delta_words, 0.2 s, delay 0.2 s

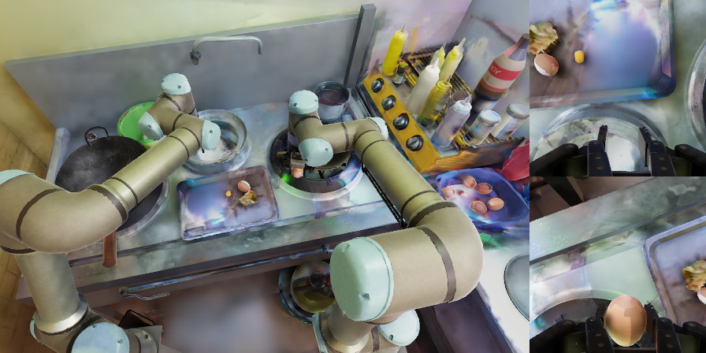R 91 872 615, 0 100 0, -99 0 15, 42. L -269 894 737, 0 100 5, -99 0 -14, 34. Camera 1085, -2 83 56, 100 2 0

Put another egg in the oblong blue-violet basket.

R right 133 down 1 near 18 cw 24 close 3 L right 81 down 57 near 69 tipnear 3 ccw 1 close 1
